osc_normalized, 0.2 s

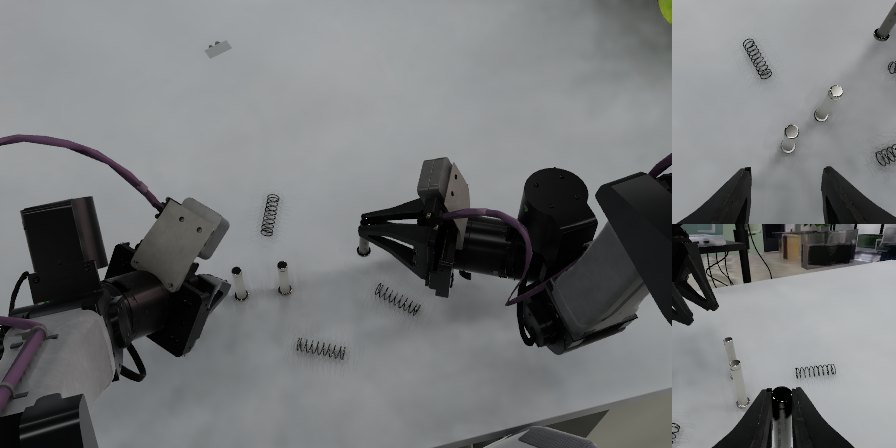R 431 -39 93, 47 88 -7, 88 -47 -2, 10. L 413 140 92, 47 -56 -68, -75 -66 3, 36. Camera 10 106 815, 51 -13 -85, -24 -97 0

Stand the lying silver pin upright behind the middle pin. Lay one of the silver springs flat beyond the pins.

[-0.006, -0.001, -0.017, -0.009, 0.019, 0.000, 1.00, 0.010, -0.012, -0.027, 0.001, -0.002, 0.007, 0.19]
